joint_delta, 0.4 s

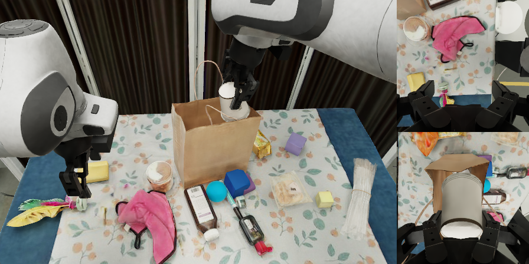R joints 15 4 0 -109 15 111 36, 536 -47 316, -9 23 -97, -94 -33 1, 55. L joints 0 -40 1 -154 0 112 45, 325 253 290, -3 0 -100, -100 -1 3, 85. Camera -9 29 818, 65 0 -76, 0 -100 0

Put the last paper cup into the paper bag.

R500515503485504537484520
